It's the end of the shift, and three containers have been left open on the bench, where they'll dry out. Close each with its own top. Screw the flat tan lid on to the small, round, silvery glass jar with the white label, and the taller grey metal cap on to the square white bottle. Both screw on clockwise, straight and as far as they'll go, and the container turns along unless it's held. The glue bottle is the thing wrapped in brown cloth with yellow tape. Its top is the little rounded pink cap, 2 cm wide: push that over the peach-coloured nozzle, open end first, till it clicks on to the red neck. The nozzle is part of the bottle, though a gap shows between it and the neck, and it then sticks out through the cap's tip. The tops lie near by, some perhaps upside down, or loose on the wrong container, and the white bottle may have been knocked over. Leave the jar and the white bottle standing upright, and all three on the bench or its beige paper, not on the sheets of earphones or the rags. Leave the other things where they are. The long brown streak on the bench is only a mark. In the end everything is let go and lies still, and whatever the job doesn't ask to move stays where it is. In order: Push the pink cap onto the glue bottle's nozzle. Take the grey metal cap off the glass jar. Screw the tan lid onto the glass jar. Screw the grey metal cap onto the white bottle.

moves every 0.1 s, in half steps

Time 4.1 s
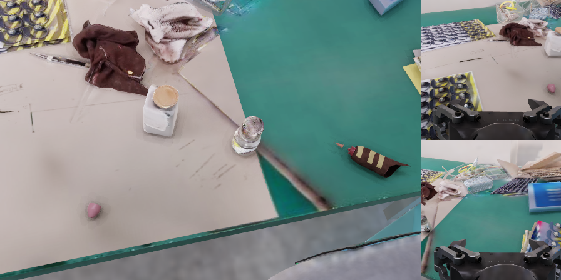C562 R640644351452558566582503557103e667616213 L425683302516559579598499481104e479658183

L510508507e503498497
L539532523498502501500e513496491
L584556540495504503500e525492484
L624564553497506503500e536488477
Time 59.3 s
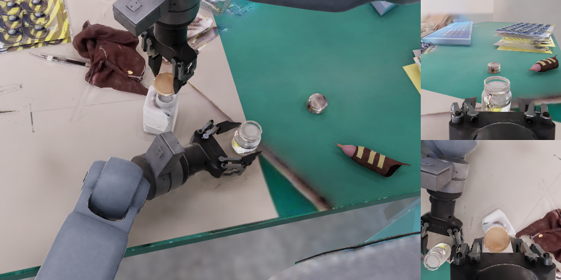C562 R500676369500600501426500567045e587586349 L543704359580534550553500415065e456670235

L500500500500500500460
L500500500500500500460
L500500500500500500460
L501500498500500500460
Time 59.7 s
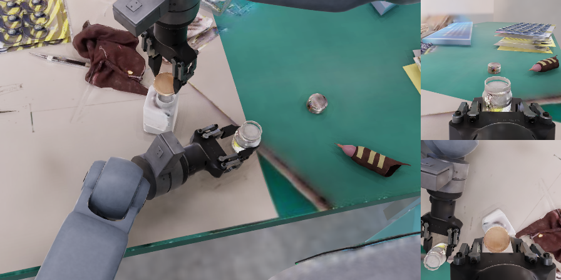C562 R500676369500600501426500567045e587586349 L543704359580534550553500416045e456670235

L501500498500500500460
L500470500
L500440500
L499448502
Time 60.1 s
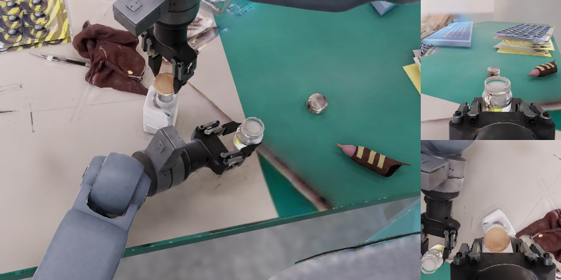C562 R500676369500600501426500567045e587586349 L543698359579534550554499416045e455670235

L499474502
L500496500
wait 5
L519498493500506500490e498498508
L564500472501520498490e491496533
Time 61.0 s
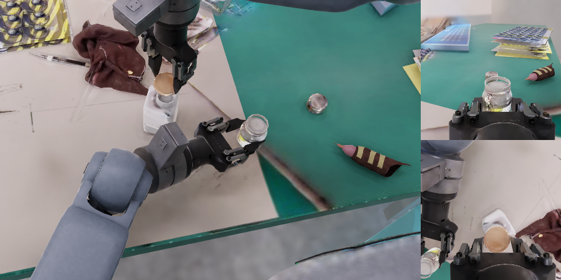C562 R500676369500600501426500567045e587586349 L547696358581534547550500414045e454669237

L606506447501536498490e483490560
L616516427500546500490e481486576
L593522428501542502490e482482572
L553522452501526504490e487486548
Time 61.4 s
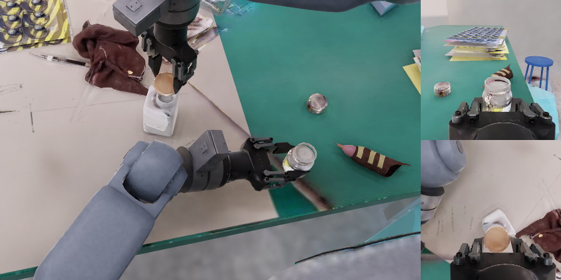C562 R500676369500600501426500567045e587586349 L568699344591533523524500403045e451667249

L518514480499510502490e494494521
L501504498
hold
hold
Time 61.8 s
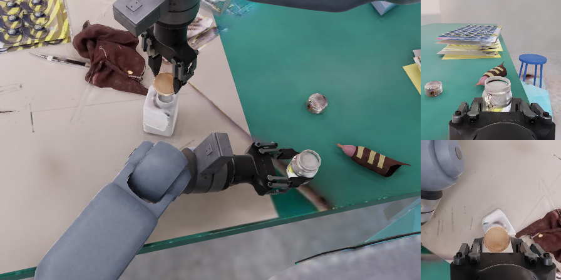C562 R500676369500600501426500567045e587586349 L569700343592534521522500402045e450666251

hold
L500506500
L500512500
L500514500
L502514501
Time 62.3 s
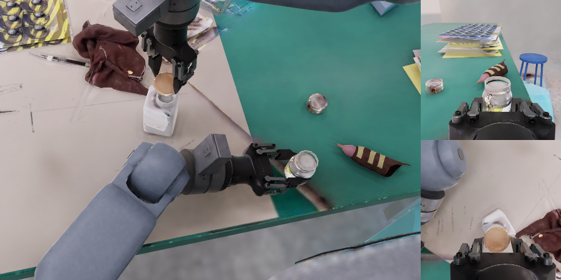C562 R500676369500600501426500567045e587586349 L568702343592534521522500402045e450666251

L504512499
L502512499
L502512499
L502508499
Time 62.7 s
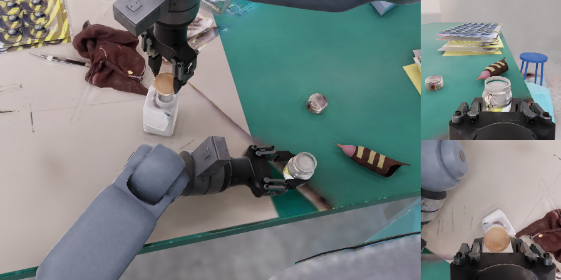C562 R500676369500600501426500567045e587586349 L568704343592534521522500402045e451667251

L503502497
L503502497
L502502499
L502502499
L502502499
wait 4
R499498510504496501490e502496501
R498490537516486502490e506480500
R496474574534470503490e511460497
